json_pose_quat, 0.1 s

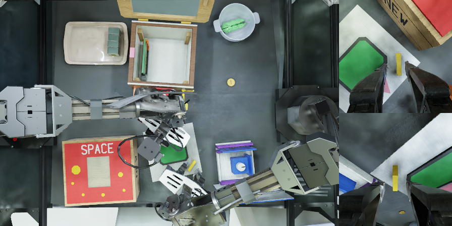R -162 -75 97, 34 -22 -91, 56 83 1, 30. L -72 36 102, -44 28 -85, 56 83 -1, 25. Camera -10 6 886, 3 -2 -100, -1 -100 2
{"right": {"position": [-0.162, -0.075, 0.097], "rotation": [0.199, 0.287, 0.935, -0.057], "gripper": 0.030}, "left": {"position": [-0.072, 0.036, 0.102], "rotation": [0.259, -0.282, -0.921, -0.075], "gripper": 0.025}}

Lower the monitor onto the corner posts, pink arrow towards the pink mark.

{"right": {"position": [-0.155, -0.081, 0.080], "rotation": [0.202, 0.292, 0.933, -0.060]}, "left": {"position": [-0.078, 0.044, 0.087], "rotation": [0.261, -0.280, -0.921, -0.079], "gripper": 0.026}}
